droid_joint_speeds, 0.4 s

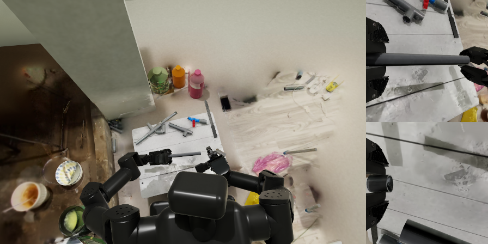R joints -24 -29 78 -81 43 42 27, 390 -147 72, 48 4 -88, 82 35 46, 27. L joints -28 44 -68 -79 0 -1 -29, 377 114 137, 20 -60 -77, -97 0 -26, 21. Camera 57 43 1509, 37 -2 -93, -9 -100 -1

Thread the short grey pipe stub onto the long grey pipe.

[0.50, 0.15, -0.12, 0.03, 0.29, 0.52, -1.10, 1.00, 0.00, 0.00, 0.00, 0.00, 0.00, 0.00, 0.00, 1.00]
